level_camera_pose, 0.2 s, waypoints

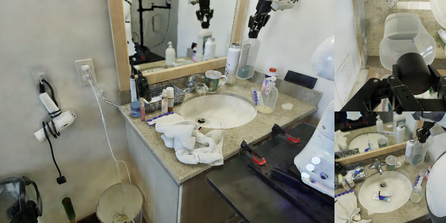R 467 187 1117, -10 98 19, -84 2 -55, 47. Camera 505, 0 52 85, 100 -1 0
R617547529490598519416502445047

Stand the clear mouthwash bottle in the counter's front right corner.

R617526513496598520402500479006
